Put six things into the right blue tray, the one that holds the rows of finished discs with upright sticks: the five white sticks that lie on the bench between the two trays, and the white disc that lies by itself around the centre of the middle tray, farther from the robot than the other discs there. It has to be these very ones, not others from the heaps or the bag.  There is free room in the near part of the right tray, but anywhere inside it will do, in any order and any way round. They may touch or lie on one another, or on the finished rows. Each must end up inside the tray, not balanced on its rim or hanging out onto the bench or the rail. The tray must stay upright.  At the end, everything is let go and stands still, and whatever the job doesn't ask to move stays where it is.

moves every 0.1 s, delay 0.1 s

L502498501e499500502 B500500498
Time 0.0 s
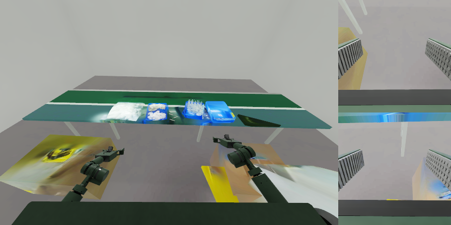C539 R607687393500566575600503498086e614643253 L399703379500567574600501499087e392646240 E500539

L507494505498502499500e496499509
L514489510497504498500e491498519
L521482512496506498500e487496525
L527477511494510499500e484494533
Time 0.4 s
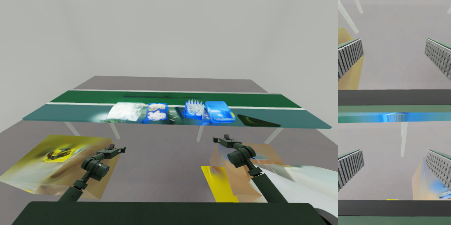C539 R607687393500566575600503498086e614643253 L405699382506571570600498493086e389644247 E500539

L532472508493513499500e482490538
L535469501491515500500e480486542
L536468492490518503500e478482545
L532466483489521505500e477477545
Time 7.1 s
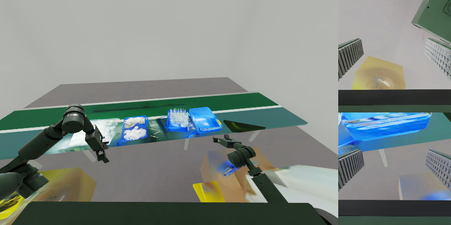C539 R602686394499566575600503498086e610642254 L405656336500600500544500410086e356606294 E500539

B519497492
B520497491
B520497491
B520498491
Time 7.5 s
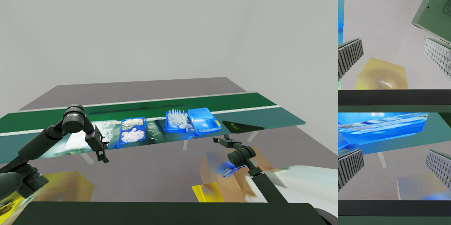C539 R605686393500566575600503497086e611642253 L407656338500600500543500410086e358606296 E500539

B520498492
B519498492
B519497492
B519497492
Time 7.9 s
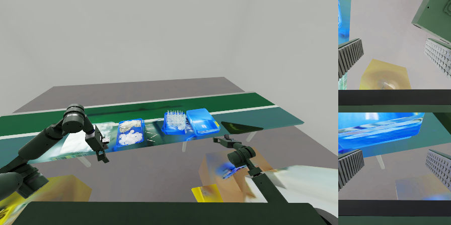C539 R604685396499566575600503498086e611641256 L407655339500600500544500410086e358605296 E500539

B519497491
B519498492
B519498492
B520498492
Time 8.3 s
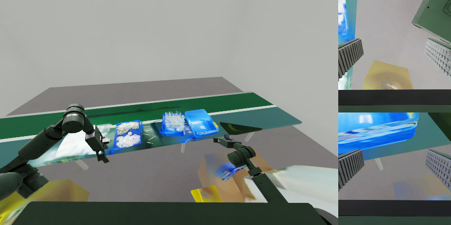C539 R604686395499566575600503498086e611642255 L407656338500600500544500410086e358606296 E500539

B520497492
B520497491
B520497491
B519498491
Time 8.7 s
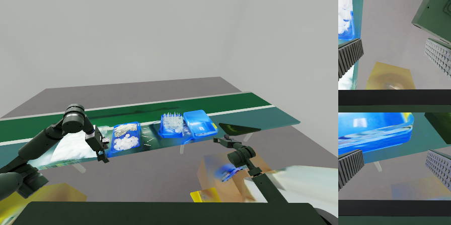C539 R604684395499566575600503498086e611640255 L407654338500600500543500410086e358604296 E500539

B519498491
B519498492
B519498492
B520497492
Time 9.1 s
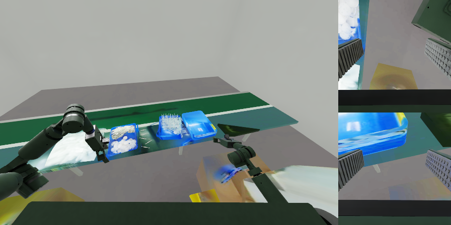C539 R605686397499566575600503499086e613641256 L408656338500600500544500410086e360605296 E500539

B520497492
B520497492
B519498491
B519498491
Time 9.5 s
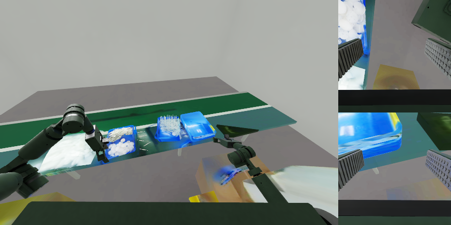C540 R604689393499566575600503499086e613644253 L408659334500600500544500410086e360608291 E500539

B519498491
B519498492
B520497492
B520497492
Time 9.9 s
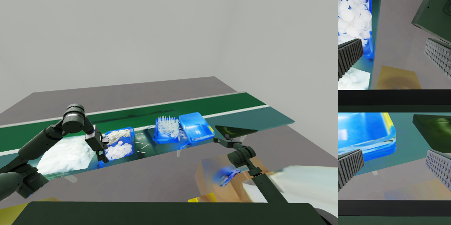C539 R602684395500566575600503498086e609640255 L405654338500600500543500410086e356604296 E500539

B520497492
B520498492
B519498491
B519498491
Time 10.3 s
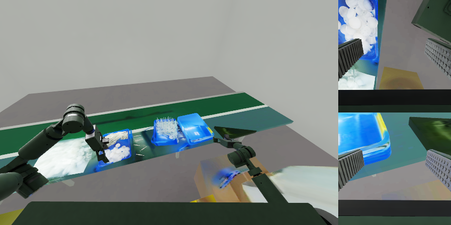C539 R606682391500566575600503498086e613638250 L409652334500600500543500410086e360602292 E500539

B519498492
B519498492
B519498492
B520497492
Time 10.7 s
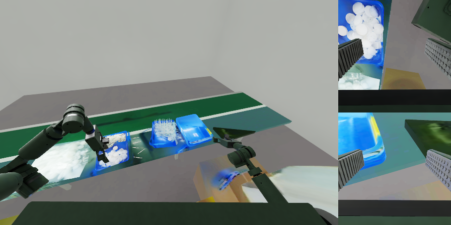C540 R603687394499566575600503498086e611643253 L406657336500600500544500410086e358607294 E500539

B520497491
B520497491
B520498491
B519498492
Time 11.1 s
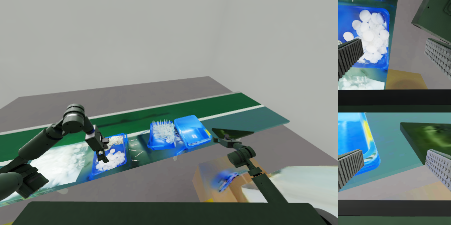C539 R606683393500566575600503497086e613639253 L409653337500600500543500410086e360603295 E500539

B519498492
B519498492
B519498492
B520498491
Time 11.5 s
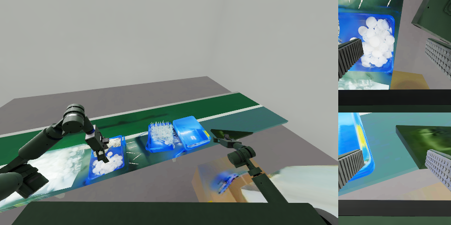C539 R604685392501566575600503496086e609641252 L406655338500600500542500409086e357605297 E500539

B520498491
B520497492
B520497492
B519497492
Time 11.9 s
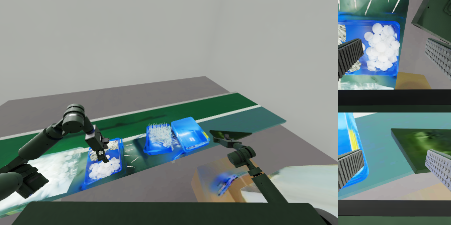C539 R604686393500566575600503497086e611642253 L407656338500600500543500410086e358606296 E500539

B519498492
B519498491
B519498491
B520498491
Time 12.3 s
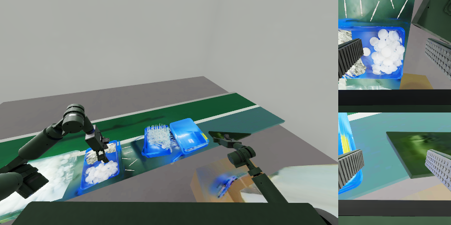C539 R603689395500566575600503498086e610645255 L406659339500600500543500410086e357609297 E500539

B520498492
B520498492
B520498492
B519498492
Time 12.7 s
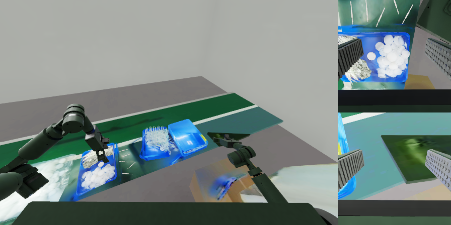C541 R604689392500566575600503498086e611645252 L407659336500600500543500410086e358609294 E500539

B519498491
B519498491
B519498492
B520497492
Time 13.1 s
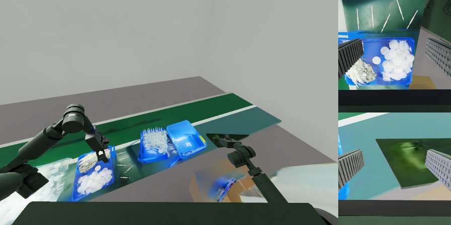C540 R606687391500566575600503497086e613643251 L409657335500600500543500410086e360607293 E500539

B520497492
B520498492
B520498491
B514499494
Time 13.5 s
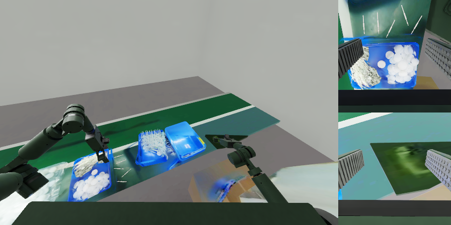C539 R604685393500566575600503497086e610641252 L406655337500600500543500410086e357605295 E500539

B509499496
hold
hold
hold
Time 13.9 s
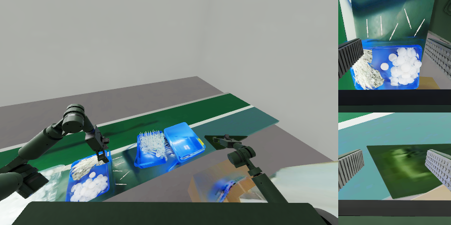C539 R603687391499566575600503498086e611643251 L407657333500600500544500410086e358607290 E500539

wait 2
L498507500499497499500e498503496
L489526499498491497500e490511483
L476548498497484496500e481519467
L460563494497479497500e476521455
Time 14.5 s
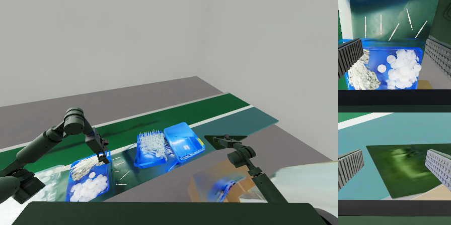C539 R603687391499566575600503498086e611643251 L402668334505600498556496417086e353611282 E500539

L444570489498477499500e473518447
L432568484499479502500e473511446
L429558481500483505500e477504452
L438543481500487506500e483500463
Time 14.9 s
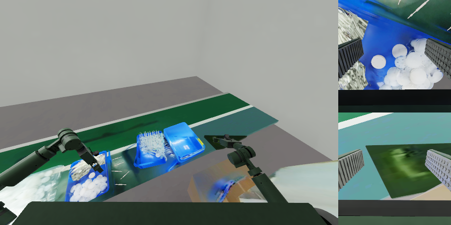C539 R603687391499566575600503498086e611643251 L374697329504600500579497439086e343616263 E500539

L461524486500493504500e490498478
L485509493e496499492
L497502498
hold
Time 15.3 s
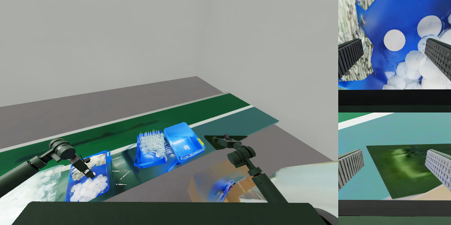C539 R603687391499566575600503498086e611643251 L364703325500600500583500444086e340616255 E500539

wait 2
L500502500500500500462
L500504500500500500462
L501504499500500500471
L501504499500500500490
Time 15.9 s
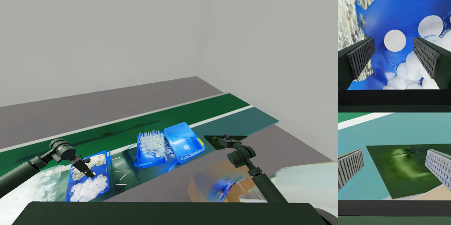C539 R603687391499566575600503498086e611643251 L364704325500600500583500444050e340616255 E500539

L500504500500500500507
L500503500
L501503499
L501503499
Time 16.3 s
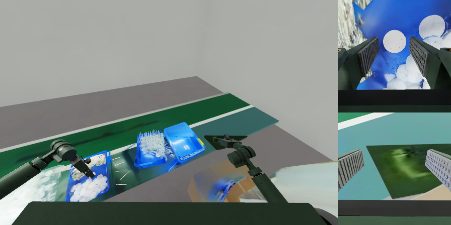C539 R603687391499566575600503498086e611643251 L364705325500600500583500444047e340617254 E500539

L500502500
hold
L500502500
L500502500
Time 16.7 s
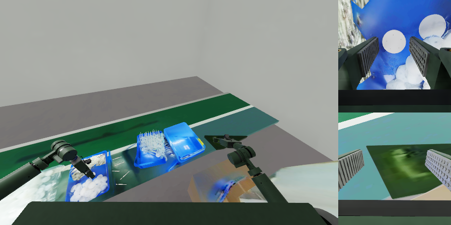C539 R603687391499566575600503498086e611643251 L364706325500600501583500444047e340617254 E500539

L500502500
L500503500
L501503500
L501502499
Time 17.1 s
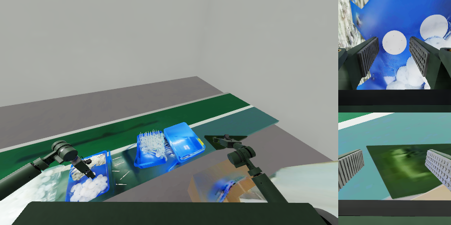C539 R603687391499566575600503498086e611643251 L364707325500600500583500444047e341618254 E500539

L500502499
L500502500
hold
hold
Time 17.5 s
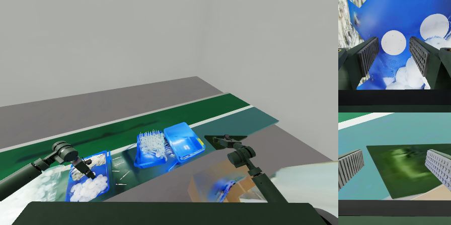C539 R603687391499566575600503498086e611643251 L364708325500600500583500444047e341618254 E500539

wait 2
L500500500500500500494
L500500500500500500494
L500500500500500500494
L500500500500500500487
